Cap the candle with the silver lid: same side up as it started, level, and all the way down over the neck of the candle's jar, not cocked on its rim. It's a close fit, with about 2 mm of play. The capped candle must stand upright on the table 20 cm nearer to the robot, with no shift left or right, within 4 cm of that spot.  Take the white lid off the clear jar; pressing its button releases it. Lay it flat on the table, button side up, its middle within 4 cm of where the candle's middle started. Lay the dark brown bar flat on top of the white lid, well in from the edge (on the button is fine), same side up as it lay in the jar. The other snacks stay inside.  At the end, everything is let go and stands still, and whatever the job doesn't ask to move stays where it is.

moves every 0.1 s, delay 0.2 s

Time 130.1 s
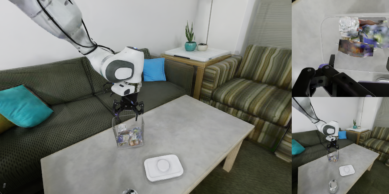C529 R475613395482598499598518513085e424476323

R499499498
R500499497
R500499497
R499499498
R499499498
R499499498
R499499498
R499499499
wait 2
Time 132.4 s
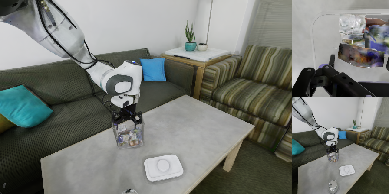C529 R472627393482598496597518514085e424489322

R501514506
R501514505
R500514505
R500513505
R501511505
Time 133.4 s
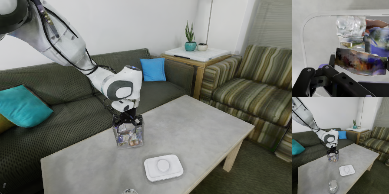C529 R472632393483598497597518514085e425495321

R502503505
R502501505
R501500503
hold
hold
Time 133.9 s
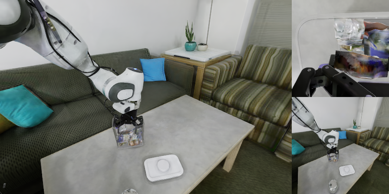C529 R473634394481598499597519513085e426498320

hold
hold
hold
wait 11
R500499498500500500470
R500499499500500500470
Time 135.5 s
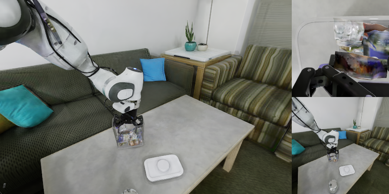C529 R473634394482598498597518514085e426498319

R500499499500500500473
R499501499500500500476
R499500500500500500476
R499500500500500500476
hold
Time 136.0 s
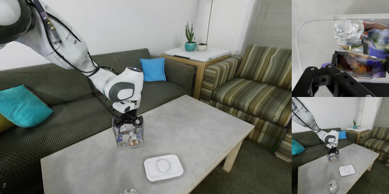C529 R473634394482598498597519513079e426497320

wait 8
R502493501
R503485501
R506471501
R507459501
R507443500
R506431498
R516434485
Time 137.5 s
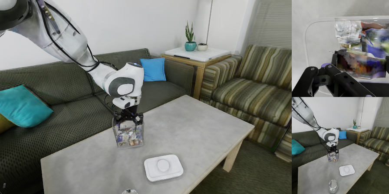C529 R474627395482598498597519512079e426491321

R525440472
R533466462
R536488457
R536506458500499501490
R528511470
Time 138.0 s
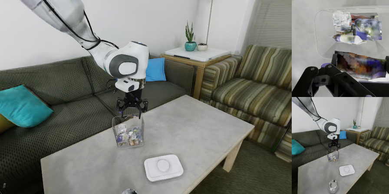C529 R481608391483599498598517512079e427472322

R529513475
R532514480503499499490
R538516479503499498490
R534515484503499498490
R535520483504499498490
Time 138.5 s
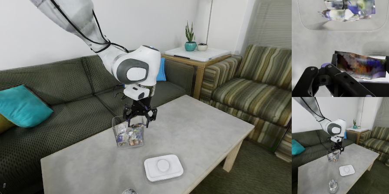C529 R490610377481598497597519512079e432471319

R537523483504499498490
R540527482504499498490
R534524489504499498490
R534529491504499498490
R534533493504499498490
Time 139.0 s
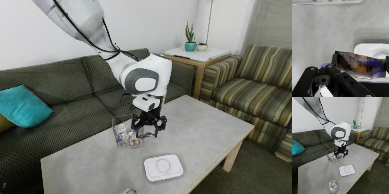C529 R499616367482598497598518512079e437474315

R536538492505499498490
R531533496505499498490
R530536496505499498490
R528537499505499498490
R526537502505499498490
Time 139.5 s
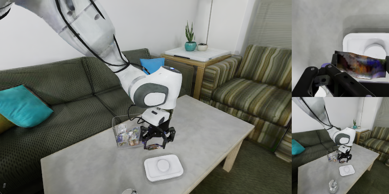C529 R507625359483598497598517512079e442483312

R521531504505499498490
R518529505505499498490
R516525506505498499490
R515523507504498499490
R514521507504499499490
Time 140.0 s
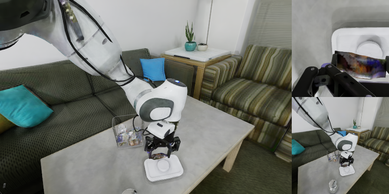C529 R512634356484599498598516512079e444494308

R512519505504499499490e507535479
R509515505503499500490e507528482
R509513504
R511512504
R511513503
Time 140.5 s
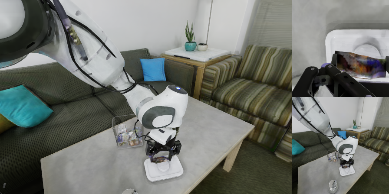C529 R514639356485599500598515514079e445501304

R509513502
R507511502
R506508502
R506506502
R505504502
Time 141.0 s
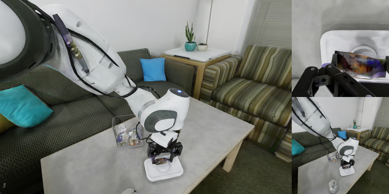C529 R515642356486599501598514514079e446506302

R505503501
R507502503
R508498507
R507495509
R506495510
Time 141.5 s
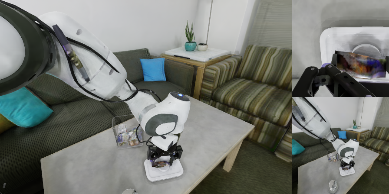C529 R515644354484599500598516513079e446509300

R503495508
R502496506
R500498502
hold
hold
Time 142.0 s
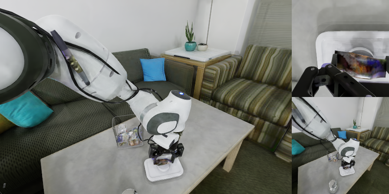C529 R517643357486599502598514513079e446510299

hold
R499499499500500500514
R499499499500500500509
R499499499500500500509
hold
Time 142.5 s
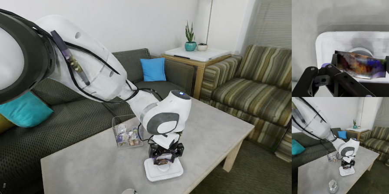C529 R517643357486599502598514513082e446510299

hold
hold
R500498501
R501498502
R500498502
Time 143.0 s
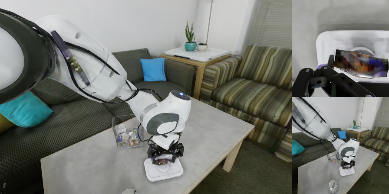C529 R516644356485599502598514513088e446510299

hold
hold
R501490500
R503480499
R506460499
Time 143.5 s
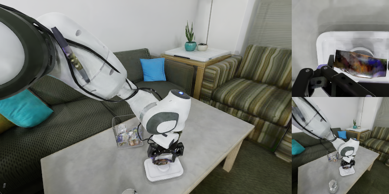C529 R517643357486599502598514513088e446508300

R507443499
R505437498
R502439497
R498458495
R495477493
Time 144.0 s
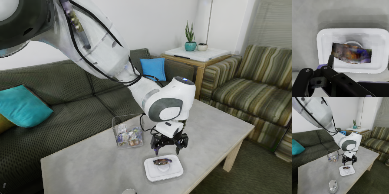C529 R521629358487599502598512514088e448495304

R495492492
R496500493
R500502496
R502501499
R504500500
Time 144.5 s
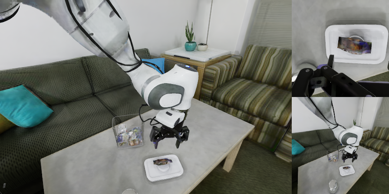C529 R519621356485599501598514513088e448483306

R505499501
R504499500
R504499500
R502500501
hold
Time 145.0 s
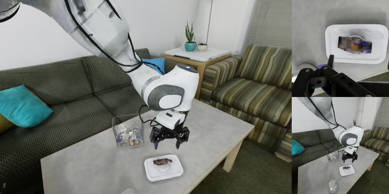C529 R519621356485599502598514513088e448483306

hold
hold
hold
hold
hold
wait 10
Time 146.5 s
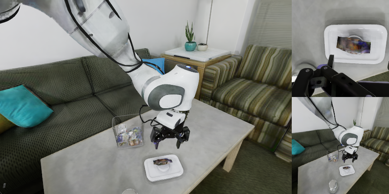C529 R520621356486599502598514514088e448483306

hold
hold
hold
hold
hold
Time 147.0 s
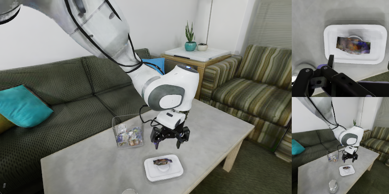C529 R520621356486599502598514514088e448484306

hold
hold
hold
hold
hold
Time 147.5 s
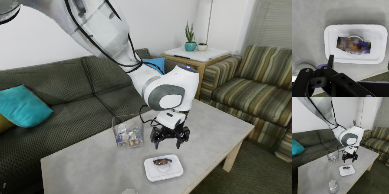C529 R520621356486599502598514514088e448484306

hold
hold
hold
hold
hold
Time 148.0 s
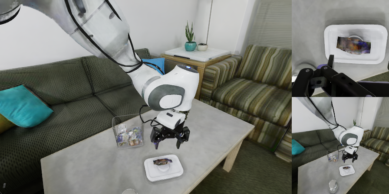C529 R520621356486599502598514514088e448484306

done
